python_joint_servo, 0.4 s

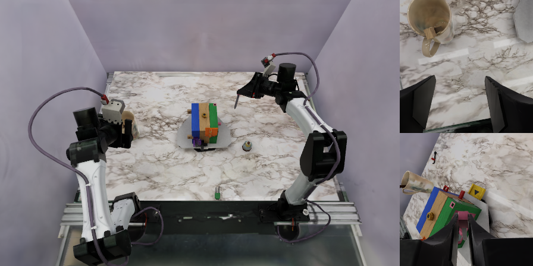R joints 4 100 80 -7 -45 21, 455 -136 230, 57 76 -32, 48 -62 -62, 12. L joints 15 52 65 -57 19 18, 234 325 241, 73 -14 -66, -19 -98 -1, 67. Camera -162 46 951, 50 -1 -87, -1 -100 1
right.servo_j([0.076, 1.741, 1.389, -0.114, -0.791, 0.367])
right.gripper.move(0.012)
left.servo_j([0.263, 0.908, 1.129, -0.997, 0.338, 0.322])
left.gripper.move(0.067)

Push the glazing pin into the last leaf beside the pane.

right.servo_j([0.109, 1.798, 1.477, 0.134, -1.026, 0.218])
right.gripper.move(0.000)
left.gripper.move(0.068)
